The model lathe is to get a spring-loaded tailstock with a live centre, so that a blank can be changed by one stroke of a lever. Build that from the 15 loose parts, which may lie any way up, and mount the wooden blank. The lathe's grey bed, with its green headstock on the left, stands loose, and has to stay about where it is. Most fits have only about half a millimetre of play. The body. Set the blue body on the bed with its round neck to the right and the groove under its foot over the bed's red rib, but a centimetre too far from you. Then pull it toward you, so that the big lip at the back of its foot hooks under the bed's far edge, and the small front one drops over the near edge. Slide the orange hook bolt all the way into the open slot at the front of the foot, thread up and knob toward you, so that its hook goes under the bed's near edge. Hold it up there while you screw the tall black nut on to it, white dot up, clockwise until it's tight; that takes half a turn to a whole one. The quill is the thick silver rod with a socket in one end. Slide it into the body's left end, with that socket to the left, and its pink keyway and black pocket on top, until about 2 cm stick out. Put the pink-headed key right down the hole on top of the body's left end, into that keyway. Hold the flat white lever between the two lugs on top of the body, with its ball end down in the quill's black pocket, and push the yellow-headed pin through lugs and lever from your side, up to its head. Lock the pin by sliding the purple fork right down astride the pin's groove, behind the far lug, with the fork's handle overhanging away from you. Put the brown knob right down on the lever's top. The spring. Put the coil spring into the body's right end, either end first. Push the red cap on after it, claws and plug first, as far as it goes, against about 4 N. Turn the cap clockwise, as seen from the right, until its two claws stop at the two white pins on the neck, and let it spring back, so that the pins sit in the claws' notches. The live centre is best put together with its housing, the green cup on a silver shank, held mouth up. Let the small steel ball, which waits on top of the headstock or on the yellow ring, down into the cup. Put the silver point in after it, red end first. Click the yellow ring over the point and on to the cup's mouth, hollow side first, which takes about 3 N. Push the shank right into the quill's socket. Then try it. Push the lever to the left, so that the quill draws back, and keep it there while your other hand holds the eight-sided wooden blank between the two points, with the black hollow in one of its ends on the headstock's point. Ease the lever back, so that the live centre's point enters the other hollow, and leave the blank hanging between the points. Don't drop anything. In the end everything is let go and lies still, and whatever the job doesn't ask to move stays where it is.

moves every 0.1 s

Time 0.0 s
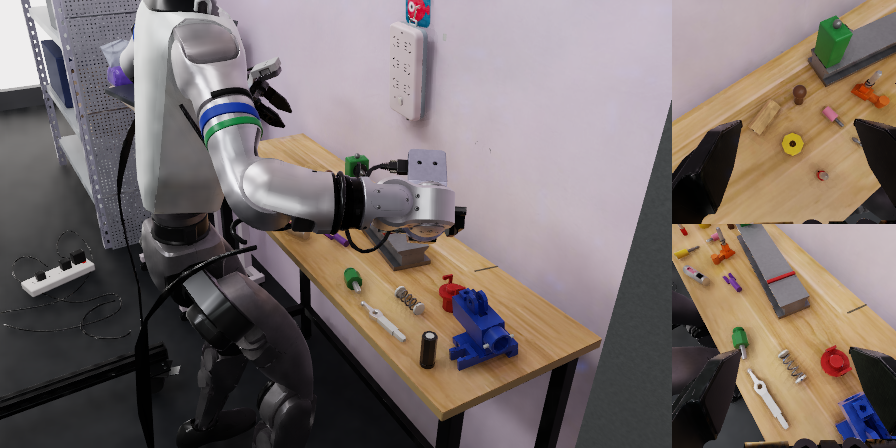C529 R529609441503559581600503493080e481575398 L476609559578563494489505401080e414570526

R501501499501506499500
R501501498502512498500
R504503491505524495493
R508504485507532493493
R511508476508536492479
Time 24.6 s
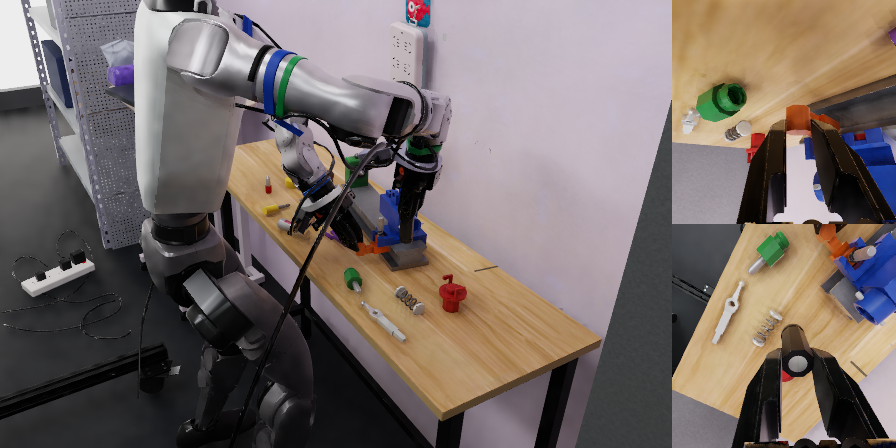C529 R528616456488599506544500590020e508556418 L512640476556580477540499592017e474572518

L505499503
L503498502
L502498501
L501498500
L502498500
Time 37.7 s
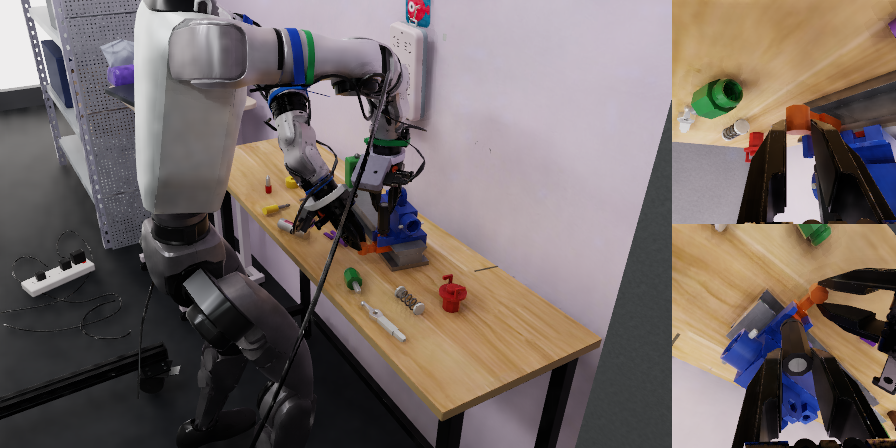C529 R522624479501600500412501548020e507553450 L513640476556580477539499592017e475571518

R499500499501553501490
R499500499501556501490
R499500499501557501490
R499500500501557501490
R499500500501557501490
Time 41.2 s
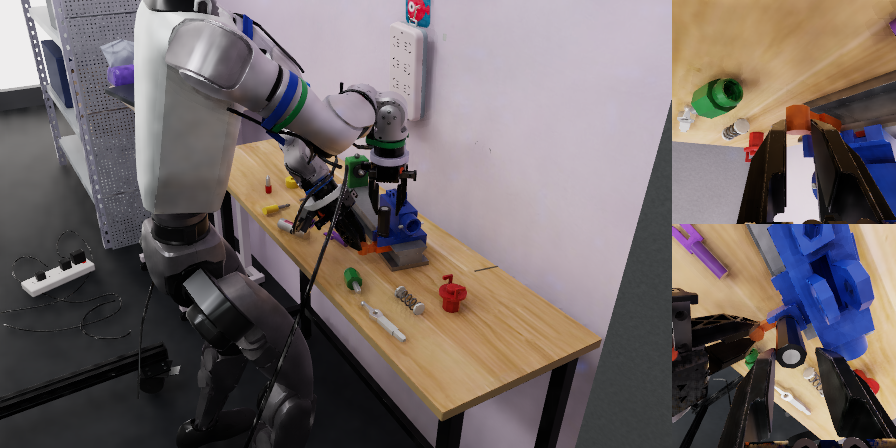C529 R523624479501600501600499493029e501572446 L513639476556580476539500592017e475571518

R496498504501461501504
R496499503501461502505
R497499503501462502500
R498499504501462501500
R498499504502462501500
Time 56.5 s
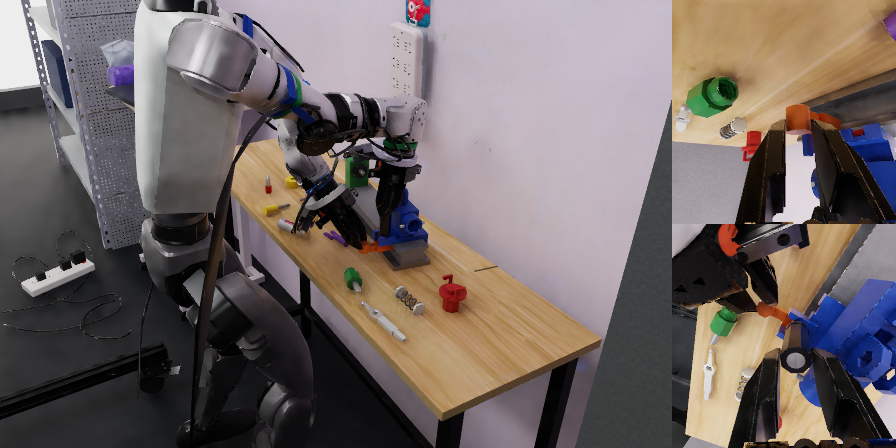C529 R522625480484599496565513575026e491575456 L513640477556580477539499592022e475571518

R500500501500501500506 L499500499500500501509
R502499502 L503498500
R502499502 L504498501
R502499502 L504498501
R502499502 L504498501
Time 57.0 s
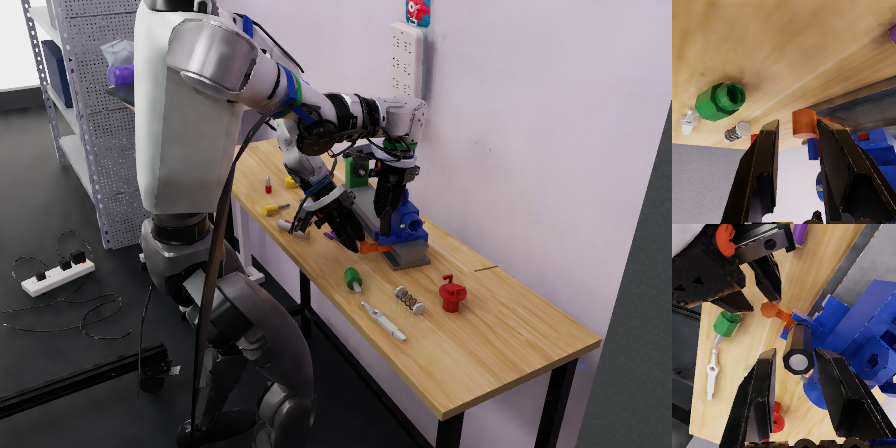C529 R522625479483598496565514575028e491575456 L513640476555580477540500592027e475571518

R502498502502498499500 L502495502500499498500
R502497502502496499500 L500492504
R501495502501491499500 L494486504
R501493501500488499500 L489482505
R501491500500485500500 L484479505497493501500
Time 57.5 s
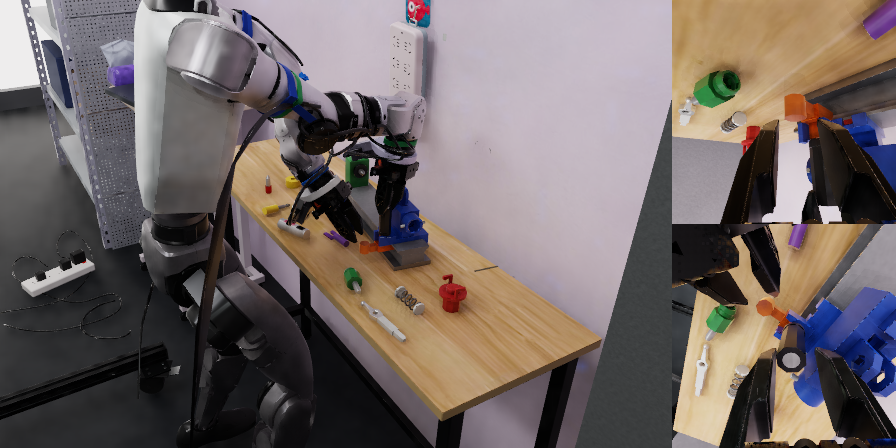C529 R522624481485599497558511581028e492575457 L511635479556580478537499593027e474569522

R500491498499485500500 L481479505494486503500
R498492498498486501500e500492508 L481481506488476506500
R497493499498487501500e499492510 L480484508485469509500
R498494497498489501500 L479486512483464509500
R498496496498490501500 L479486514483463509500
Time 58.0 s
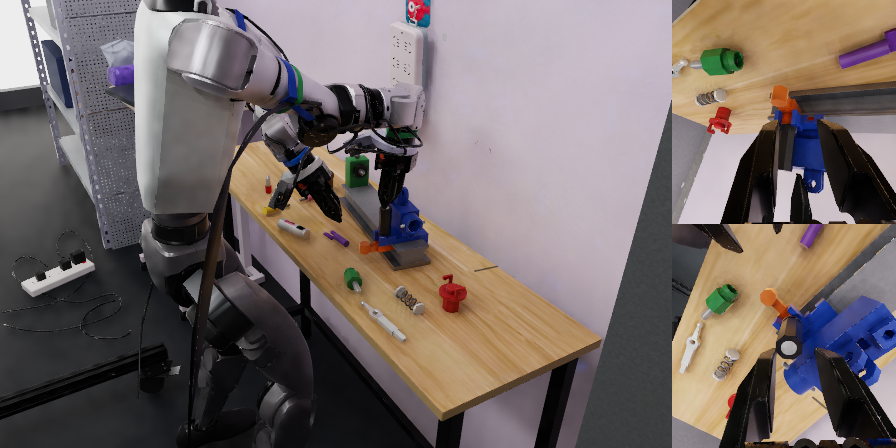C529 R523621481487599495542510590028e492572459 L503628484555582488497517599027e466569528

R498496497498490501500 L478488517483462509500
R499496497497491501500 L477489518482463509500
R498495497497489501500e501492506 L475491520482463508500
R497494497497487501500e501491507 L475492521483463508500e463507508
R497492496498482501500 L475494520483462508500e463506506
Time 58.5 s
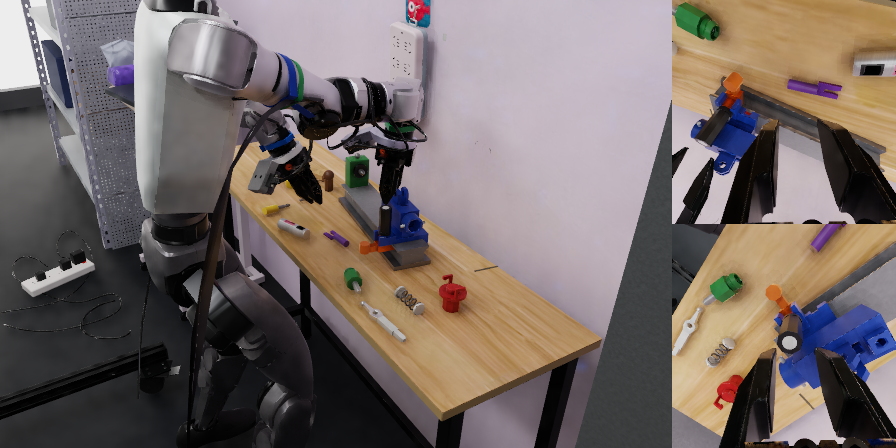C529 R523619481488599493527510596028e493570460 L492626493547588497442534574027e453572533

R498490497498479501500 L476495522483463508500
R498489497497476501500 L478496523484463507506
R497489497497476501500 L477499523483463508506
R496492497497481501500 L477501520483463508505
R497494496497486501500 L477503521483462509500
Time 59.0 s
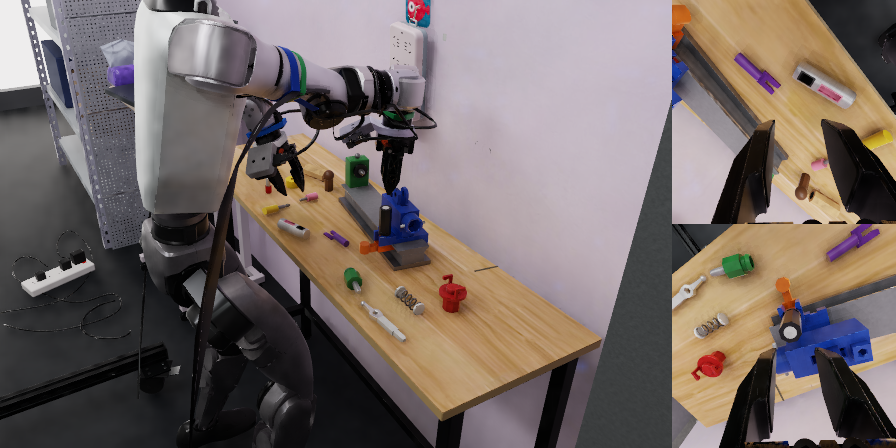C529 R523614481491599490499510599028e495566461 L481626503536593499409535521033e439572535

R498498496497492501500 L479505517483463508500
R498499497498495501500 L481506517483463508500
R499500497 L485508515483463508500
R499499498 L487509514484463509500e475508487
R500499498 L491513511484462509500e481514482
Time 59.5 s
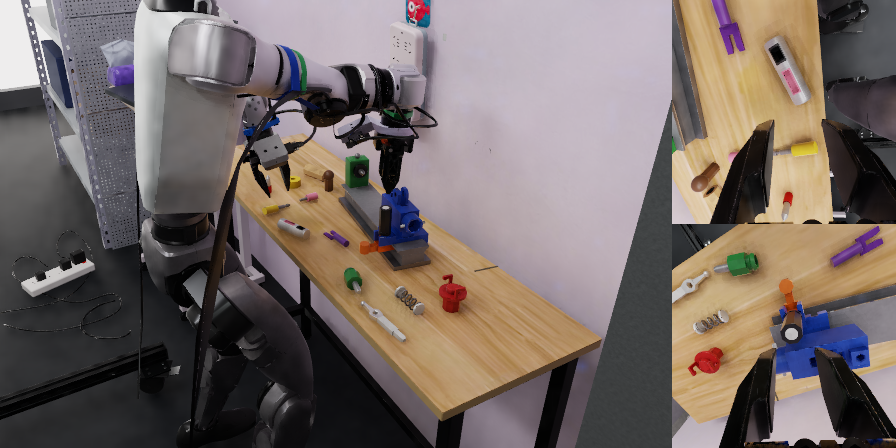C529 R522614481491599489493510599028e495566461 L474630510525597492410520460034e428573532

R500500498 L493514509484462509500
R500500498 L496516507486467508500
Re498496505 L496517503488472508500
Re498495505 L498518501493483505500
L498519499497492503500
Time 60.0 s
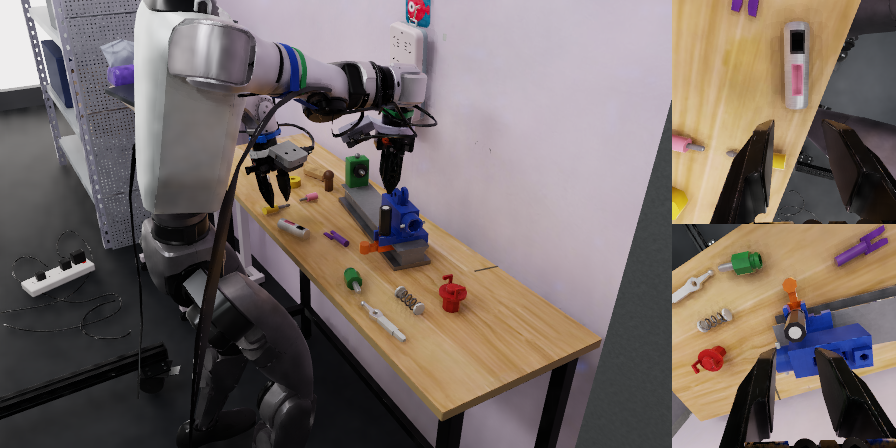C529 R522614480491599487493512599028e496564462 L474637511521597484434502425034e426579525

L497513499
L497506498
L497502498
L497501497
L496501497
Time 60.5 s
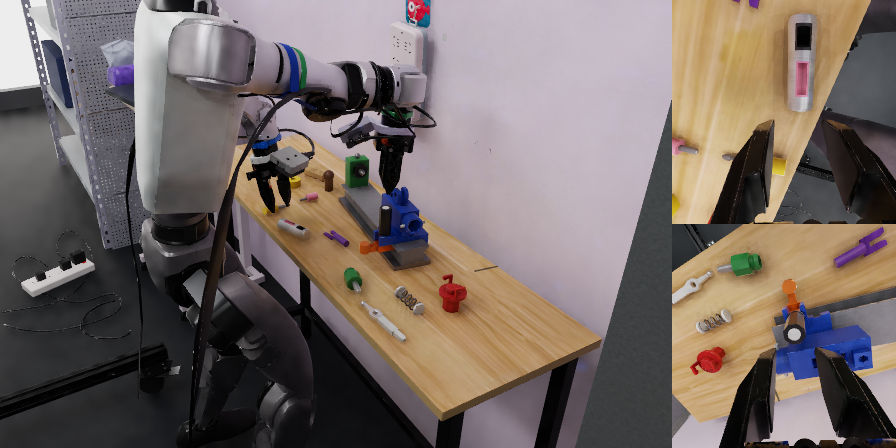C529 R522614480491599488493512599028e495564462 L475639512521597485435502424034e426580524

L497501497
L497500497
L498500498
L498500499
hold
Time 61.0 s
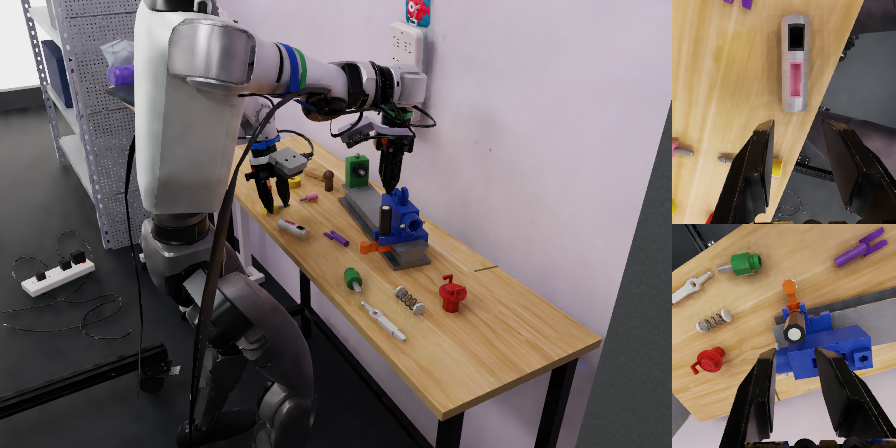C529 R522614480491599487493512599028e496564462 L474639511520597484434501425034e426580524

hold
hold
R500500499e499501500
R500501497499502501500e501500499
R501503494499504503500e504499496
R501506490498506505500e508498492
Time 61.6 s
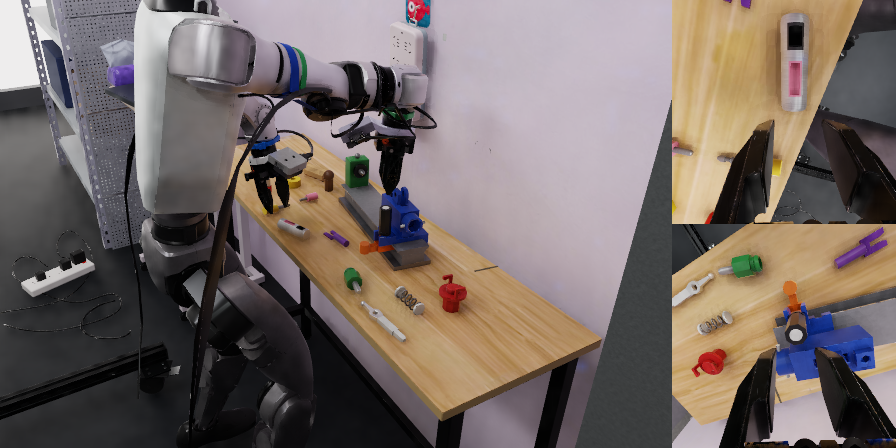C529 R522614479489599487495512599028e496564461 L474639511520597484434501425034e426580524

R502507487497508505500e511497489
R501507487497509506500e512496488
R501507485497510507500e514494485
R501507482497511508500e516492482
R500505483498511508500e516491480
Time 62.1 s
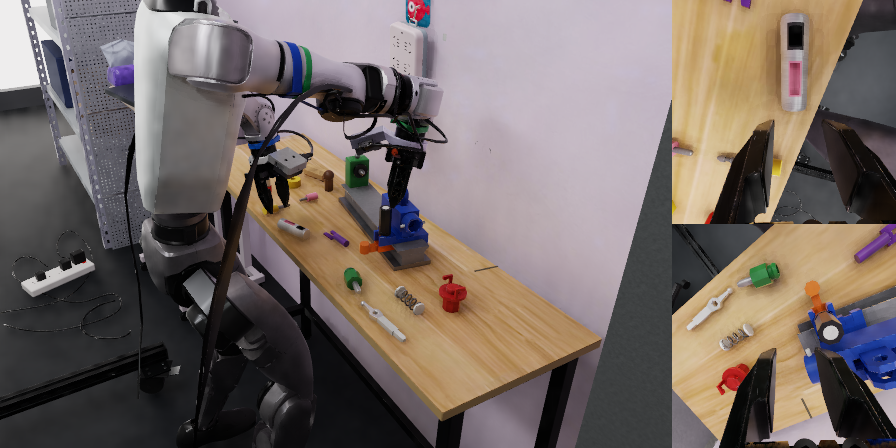C529 R524617472478596485508517598028e502562455 L474639511520597484434501425034e426580524

R499503485499511507500e515490479
R499501486500511506500e515489476
R499500485500511506500e516486471
R500498483500511504500e519481463
R501496483501511503500e523476453
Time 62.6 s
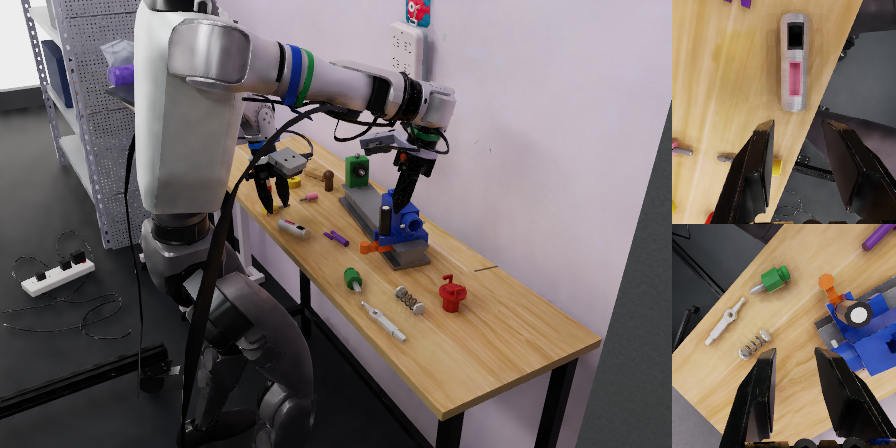C529 R526616466471595490524517596028e505558452 L474639511520597484434501425034e426580524

R497495483501509503500e525476440
R495494485502507502500e525482425
R496490487503505499500e522490417
R498488491505504496500e516500413
R501485496506502493500e510510415
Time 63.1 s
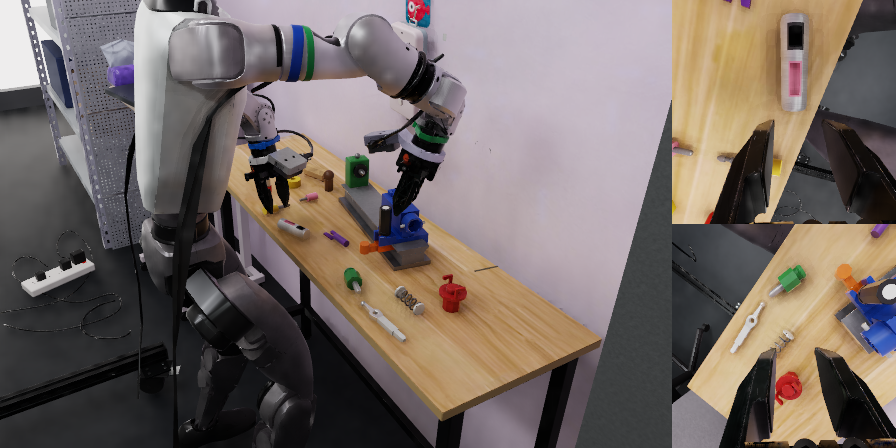C529 R525612459468595495536517592028e510543444 L474639511520597484434501425034e426580524

R504484499507502490500e504518421
R505484497506504488500e501521424
R503483494505505487500e499520421
R500483495505505486500e497520419
R499482494505505484500e495519416
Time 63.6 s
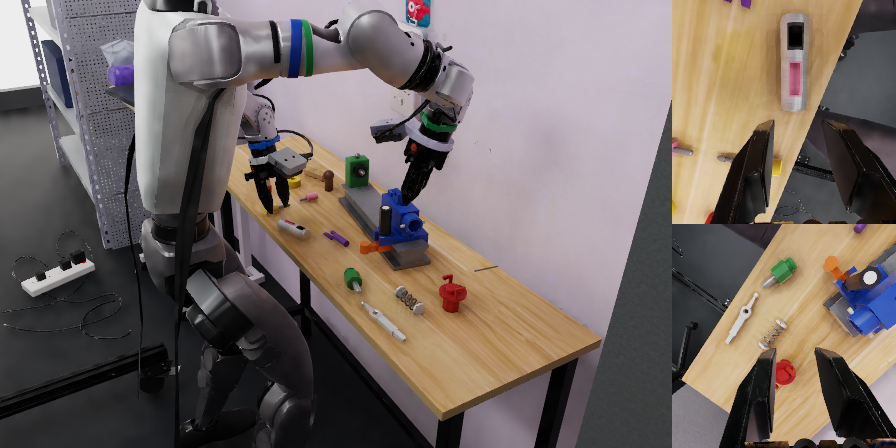C529 R529607458472596501538510592028e511540439 L474639511520597484434501425034e426580524

R497482494505506483500e494519414
R494486495504505483500e493521416
R494486495504506482500e493521415
R492489496503506483500e493523417
R488495498502505484500e493526420
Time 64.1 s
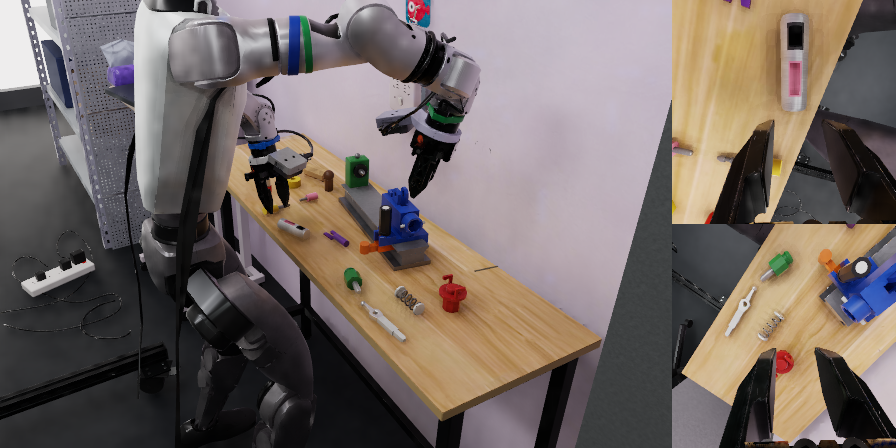C529 R531604457474597504538507592028e511537437 L474639511520597484434501425034e426580524

R488496498502506484500e493526420
R488496498502506484500e493526420
R488496498502506484500e493527420
R488496498502506484500e493527420
R487496498502506485500e493527421
R487497498502505485500e493527421
R486497498502505485500e493527421
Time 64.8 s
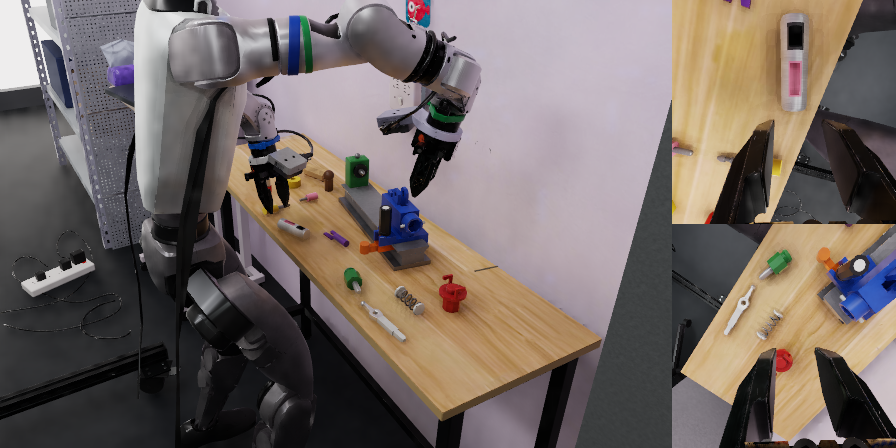C529 R531604457475597504539506592028e511537437 L474639511520597484434501425034e426580524

R486497498502505485500e493527421
R486497498501505485500e493527421
R486497498501505485500e493527421
R486497498501505485500e493527421
R486497498502505485500e493527421
R486497498501505485500e493527421
R486497498501505485500e493527421
R486497498502505485500e493527421
R485497498501505485500e493527421
R486497498502505485500e493527421
R485497498501505485500e493527421
R486497498502505485500e493527421
R486497498501505485500e493527421
R486497498501505485500e493527421
R485497498501505485500e493527421
R486497498501505485500e493527421
R486497498501505485500e493527421
R500500500500500500500 L502506500
L504513499499501501500
L505518498
L505519496
L503516496
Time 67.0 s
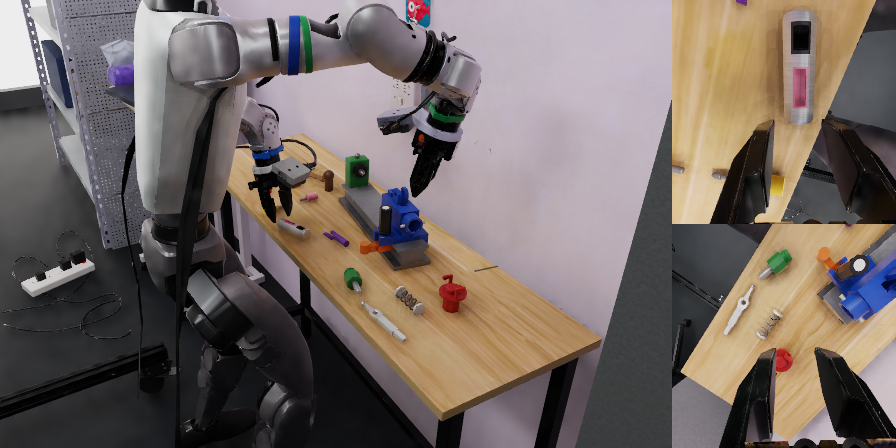C529 R531604457475597504539506592028e511537437 L475645511519597483433500425034e428582522

L502513497
L502508498
L503506498
L503503498500500500493
L502502498500499500493
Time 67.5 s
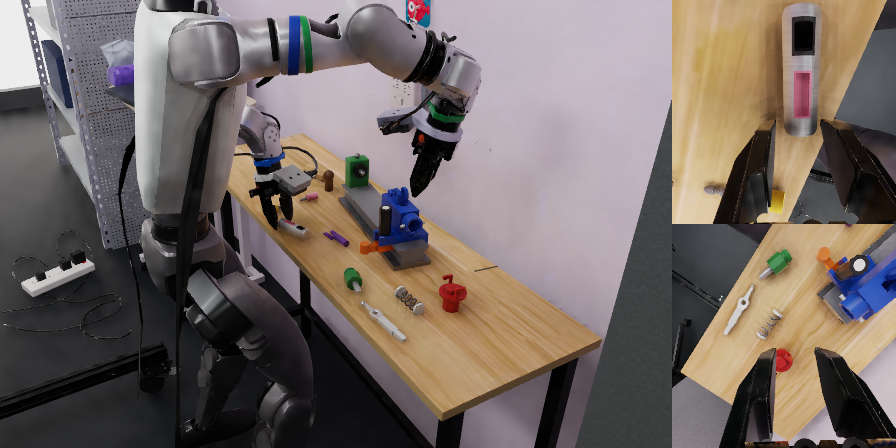C529 R531604457475597504539506592028e511537437 L475648510519597484433500426030e429583521

L501501498
hold
hold
hold
L501500499499500500473
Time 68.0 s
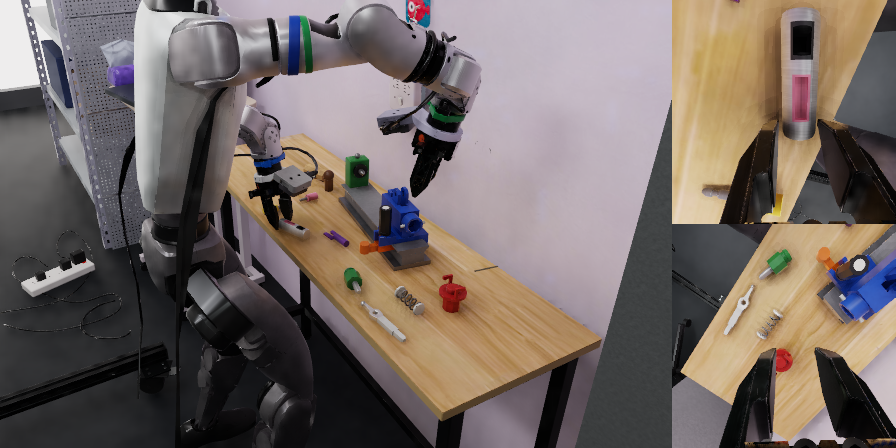C529 R531604457475597504539506592028e511538437 L476648510519597484434500425025e429583521

L501500500500500500473
L501500500500500500479
L500500500500500500479
L500500500500500500479
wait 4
R496502509503497502500 L500495500
R493504518506495505500 L500491500
R484512535515491509500 L498477502499503501490
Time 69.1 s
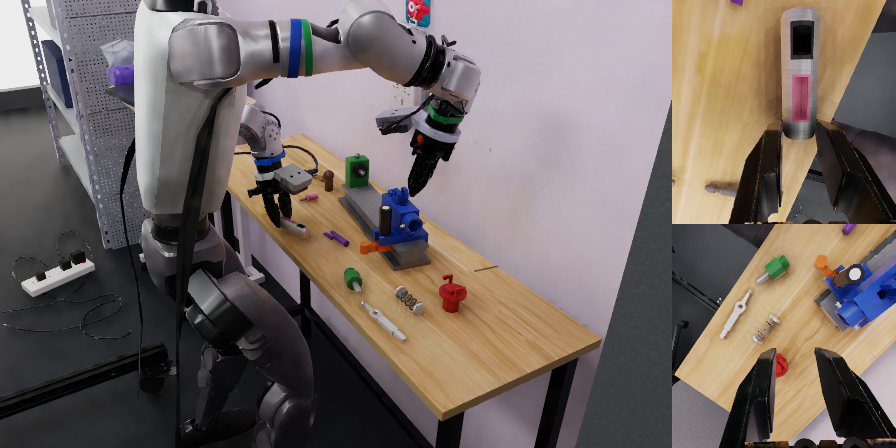C529 R530605460471596506535504594028e511541438 L476646510519597483434500425022e430583522

R478518547522489512500 L495466504498506503490
R481517549527491509510 L515465515497515504490
R488512547530496505510e490551508 L539469523495521503490
R499504536530503499515e490536501 L555483525497521502490
R503502530530506497510 L555494521499517501490
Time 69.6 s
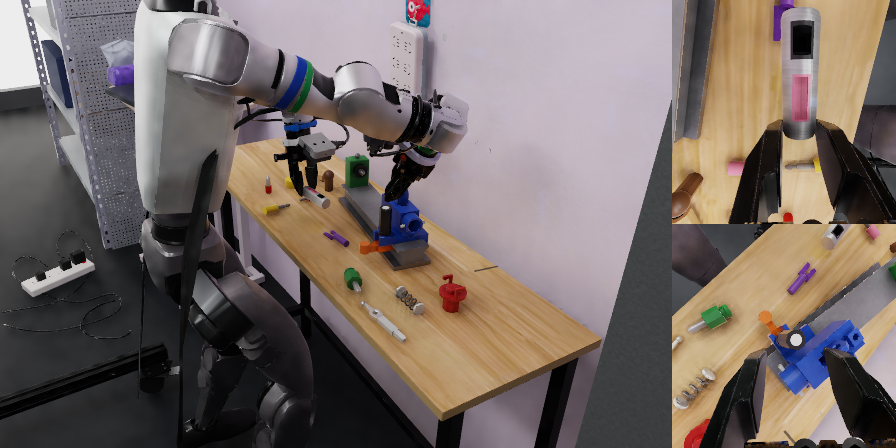C529 R523613477461584537529473592044e508562440 L490634518512597478418497443022e443576531

R509496519529511496516 L555499514501514500490
R509492514529513496512 L553499512501513499490
R510484506527516497518 L550497507502512499490
R510479500526519497512e467550487 L547494505502511498490
R508475493524523501516e464547477 L539491500503510498490
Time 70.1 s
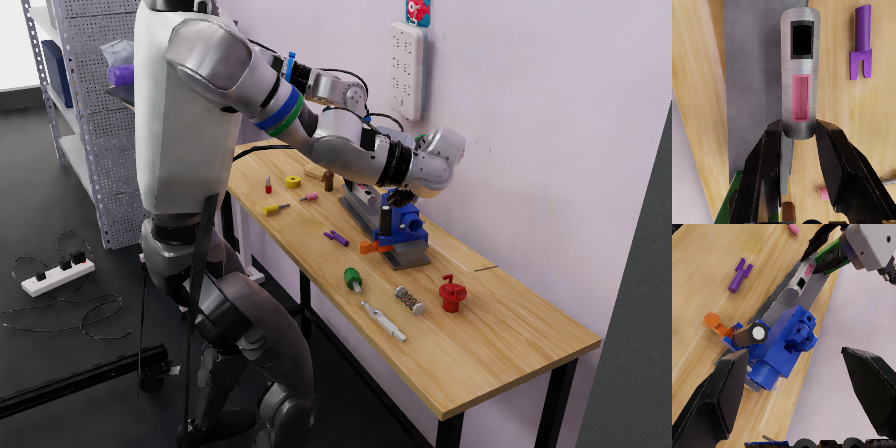C529 R528611478479565573549442566071e500576437 L514632519510597477408500461022e466572526

R500472491522520505510 L532490498502509499490
R491478497518516510506 L520492495502506499490
R494491491510518514500 L513494493501503500490
R496501489503515512500 L506496497
R497504491501511510500e485508484 L506495498
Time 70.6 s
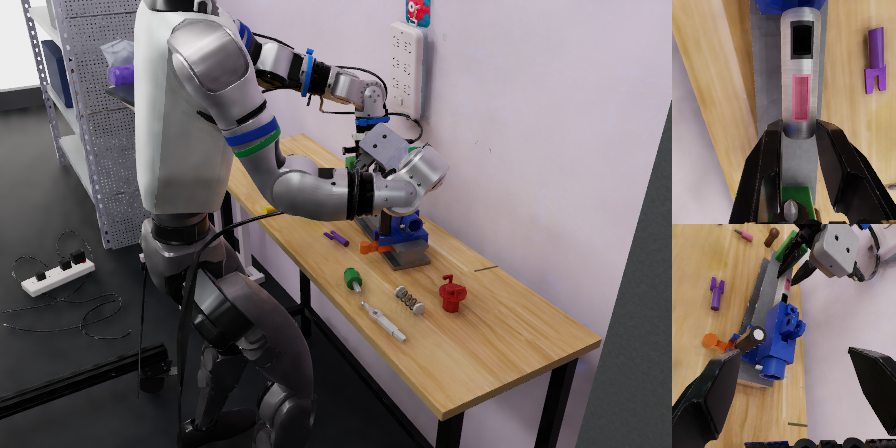C529 R527607473493552585571442541078e488587429 L520631516508597477406500467022e474569521

R498503496501506505500e493503487 L505495502
R497502499501502503500 L506494502
R496500504 L506494502
R497501501 L506494502
R497501501 L504496500
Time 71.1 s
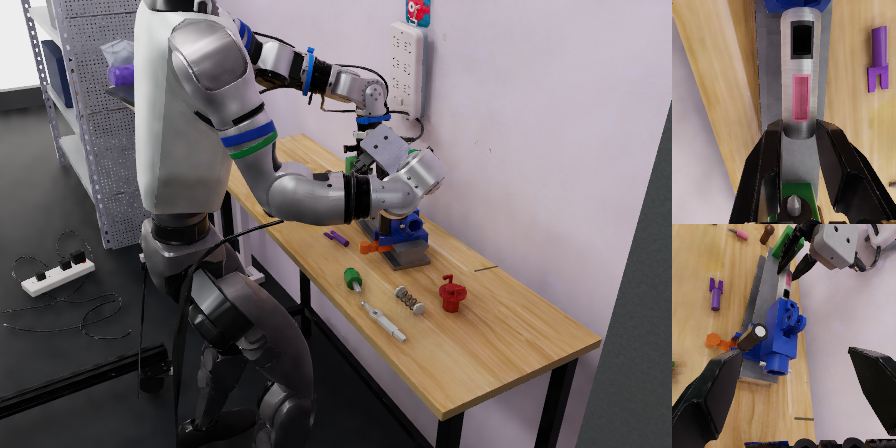C529 R527608472495551586574444538078e486588426 L520630516508597478406501467022e474569521

R497501501 L502498500
R497501500 L502498500
R498501500 L502498500
hold
hold
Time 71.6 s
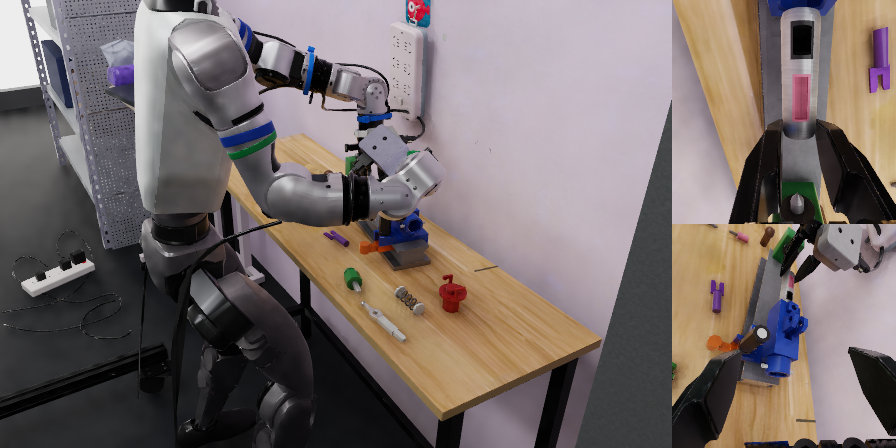C529 R526608473494551586574445538078e486588426 L521629516509597478406501467022e474569521

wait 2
L500501499500501500506
L500502498
L500502498
L500502498
hold
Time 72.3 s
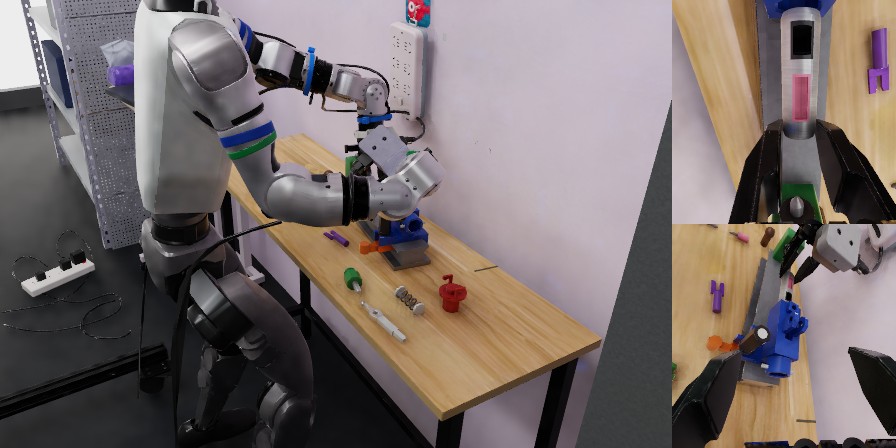C529 R526608473494551586574445538078e486588426 L521630516509597478405501467022e475569521

hold
hold
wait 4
L501500499
hold
L502500497
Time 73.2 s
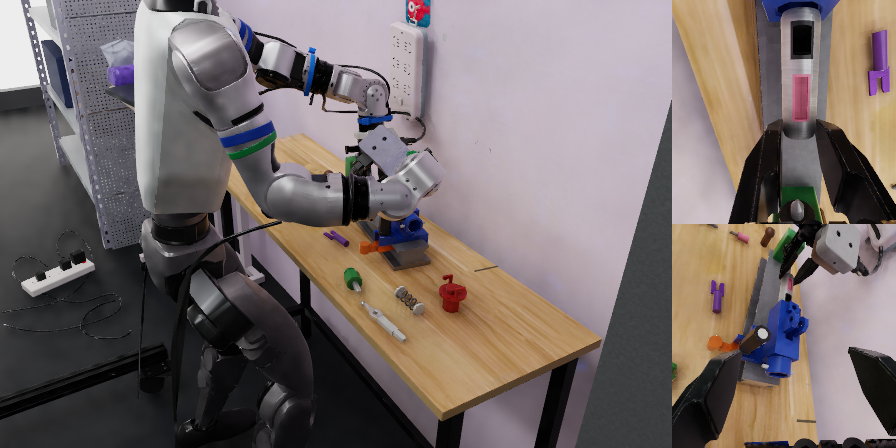C529 R526608473494551586574445538078e486588426 L521630515508597478405501468022e475569520

L502500496
L503500493
L503499493
L502499493
L501500496
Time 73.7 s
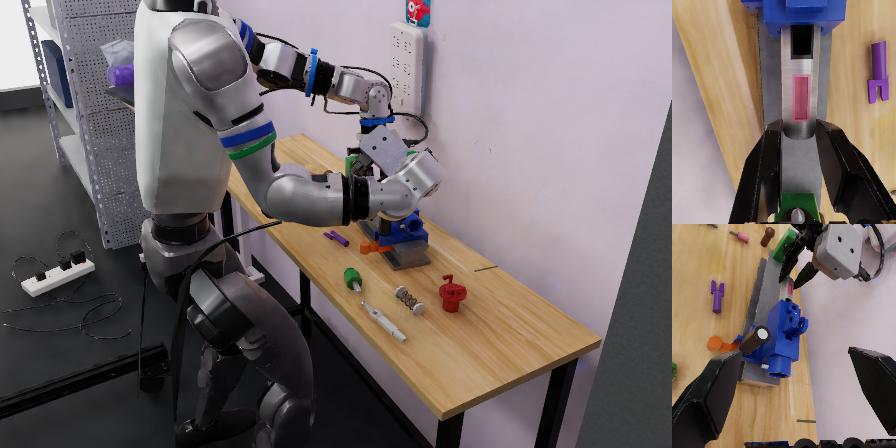C529 R526608473494551586574445538078e486588426 L522630513509597478405501468022e476569519

L501500498
hold
hold
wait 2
L500500499
L500500499502500500500
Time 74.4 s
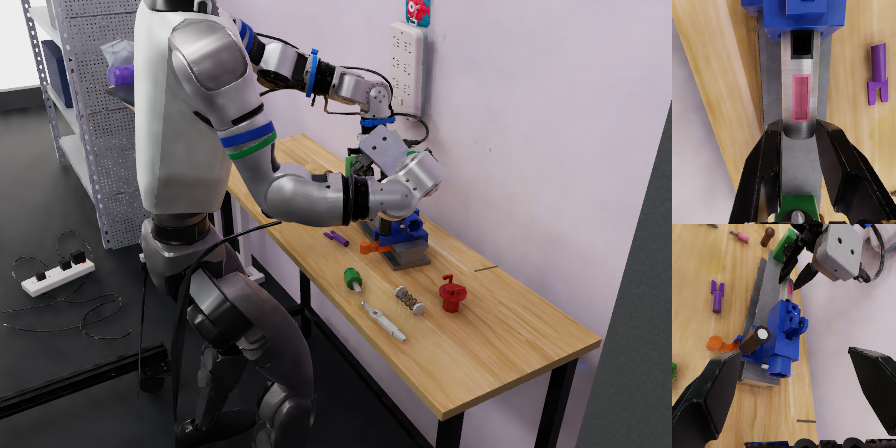C529 R526608473494551586574445538078e486588426 L522630513509597478405501468022e476569519

L501500496
L502500493
L501501495
L501501494
L502500494
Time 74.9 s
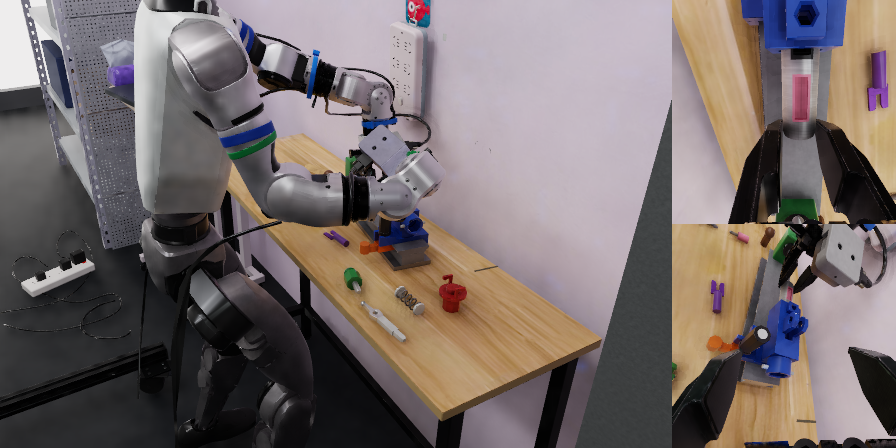C529 R526608473494551586574445538078e486588426 L523630510509597479405502468022e476569518

L502500493
L502500494
L501500494
L501500494
L502500494
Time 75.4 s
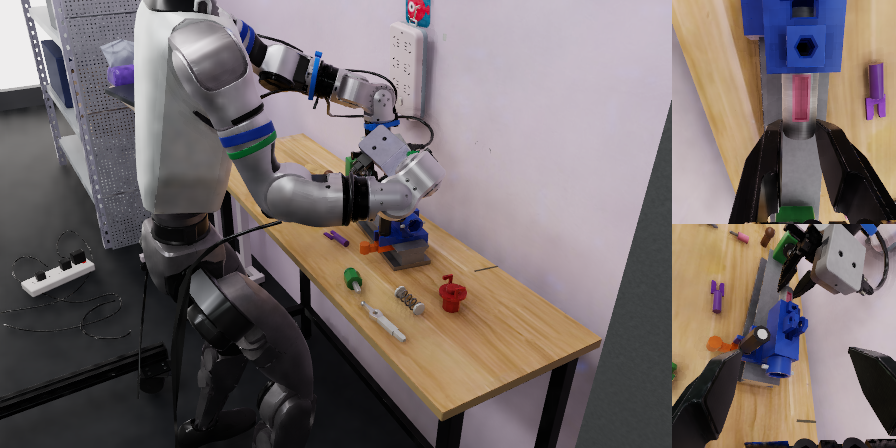C529 R526608473494551586574445538078e486588426 L524630508509597480405502468022e477569516

L503500492
L502500493
L502500494
L502500494
L502501493
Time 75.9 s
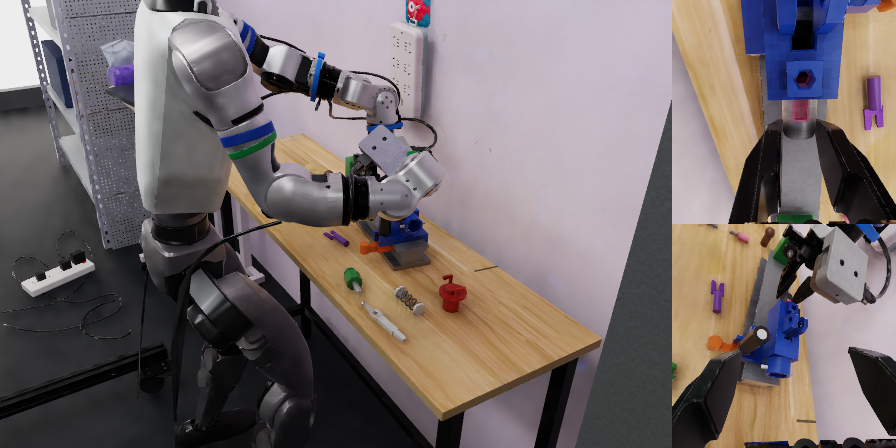C529 R526608473494551586574445538078e486588426 L525630504509597479405502468022e478569514

L502501494
L502500494
L502500495
L501500497
hold
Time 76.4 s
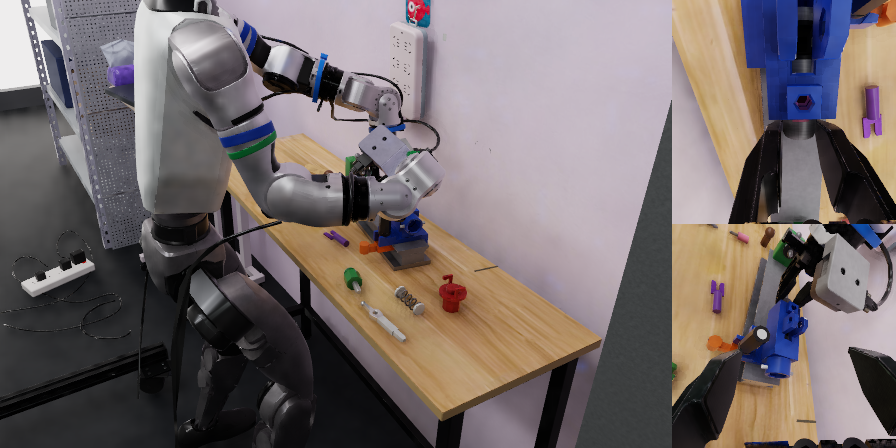C529 R526608473494551586574445538078e486588426 L526630502509597479405502468022e479569512

hold
hold
L500500500500500500514
L500500500500500500511
L500500500500500500506
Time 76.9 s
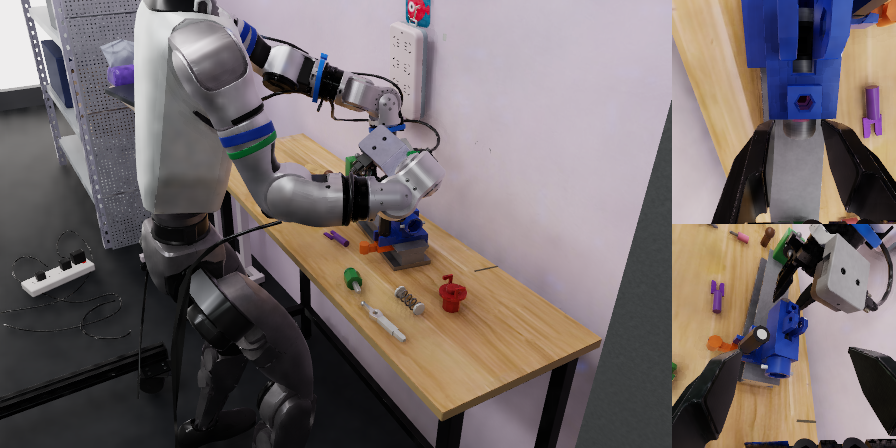C529 R526608473494551586574445538078e486588426 L526630502509597479405502468033e479569512

hold
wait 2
L499498500
L499495501
L499488502
L496485505
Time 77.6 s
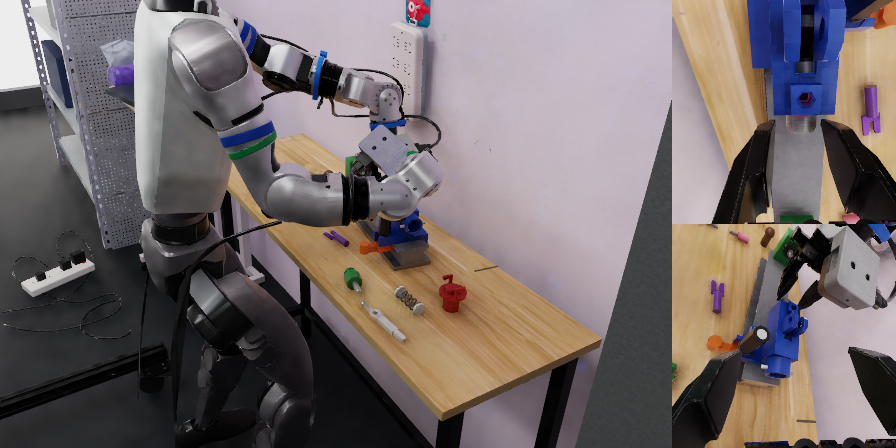C529 R526608473494551586574445538078e486588426 L526627503510597480405503468033e479568514

L495479507500503500500
L493475507501506500500
L487475514503517500500
L481477519505526500500
L471486529506534499500
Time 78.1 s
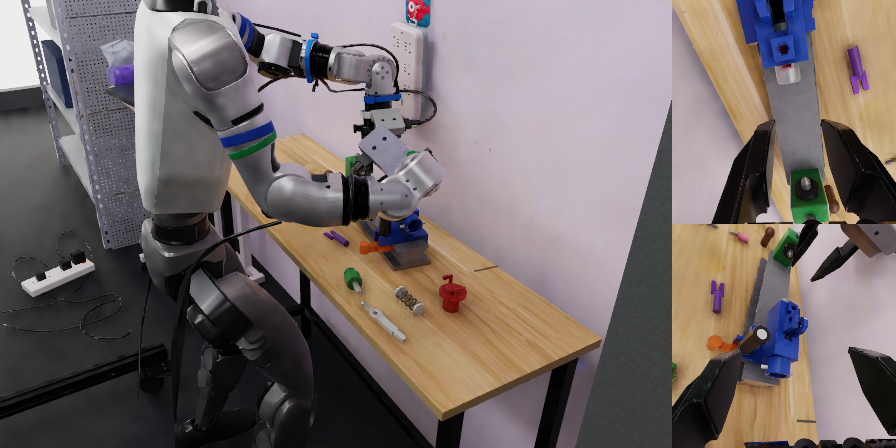C529 R526608473494551586574445538078e486588426 L522617510506598483401504488033e474565524

L463494534505537499500
L459503538505535499500
L460507536504533499500e469486527
L462513534504531498500e472487521
L461517534503530499500
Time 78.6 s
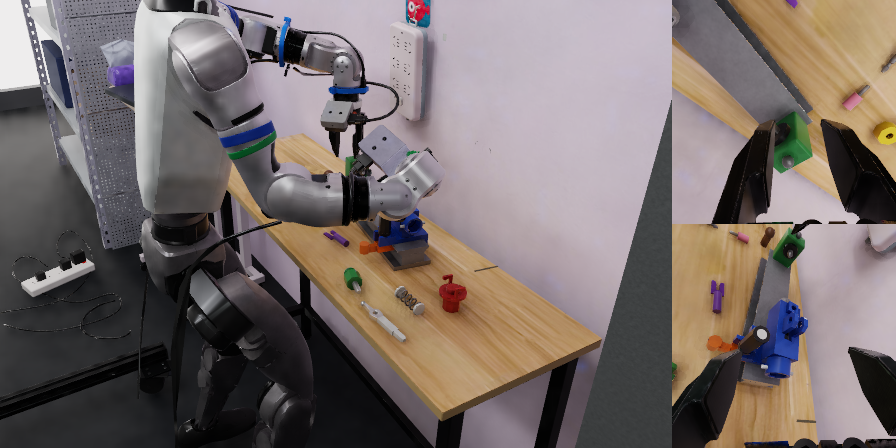C529 R526608473494551586574445538078e486588426 L505619528501600492407504537033e462560537

L462523531502530500500
L462527536505530500500
L466530532505530500500
L470532529506530500500
L478531521505525501500
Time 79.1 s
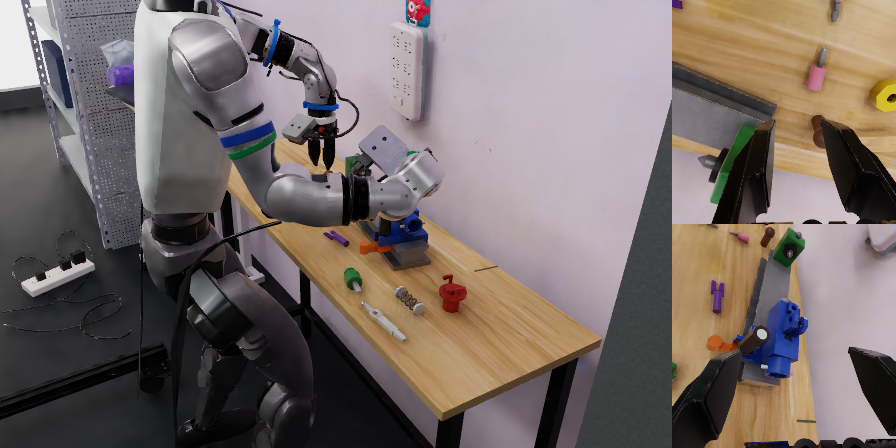C529 R526608473494551586574445538078e486588426 L494630540502600498433503574033e457560539

L483530513505521502500
L488525509503512502500
L491521508502504502500
L493513507
L494506506
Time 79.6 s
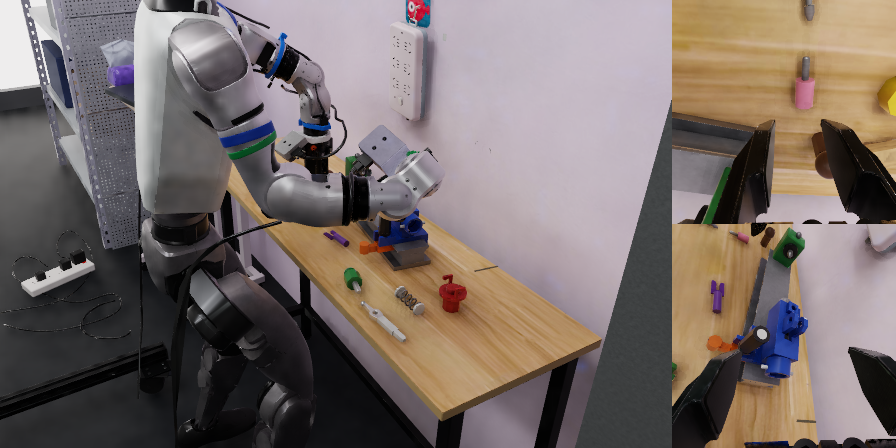C529 R526608473494551586574445538078e486588426 L491639541501600500445501584033e460564536

L494502506
L496501503
L496501503
L496501503
L496501503
L496501502
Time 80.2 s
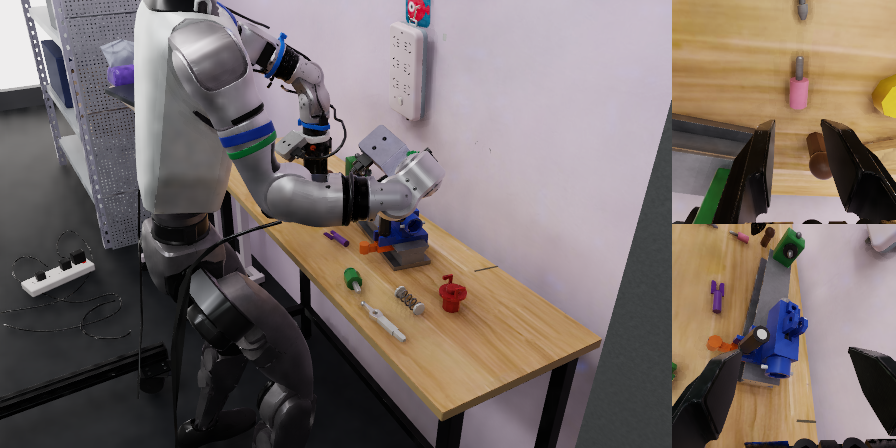C529 R526608473494551586574445538078e486588426 L491639542501600500445500583033e460564536

L497501501
hold
hold
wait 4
L501506500501501499500
L501513500
